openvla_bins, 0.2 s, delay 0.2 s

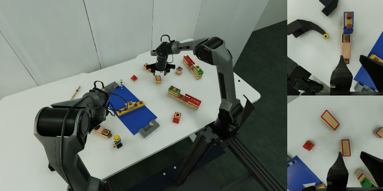R 96 -135 1051, -1 41 91, 100 -1 1, 57. L -212 127 803, -24 54 81, 38 -71 59, 50. Camera 804, 0 -63 -78

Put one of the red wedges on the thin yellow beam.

128 128 128 128 128 128 148 128 128 128 129 128 128 128
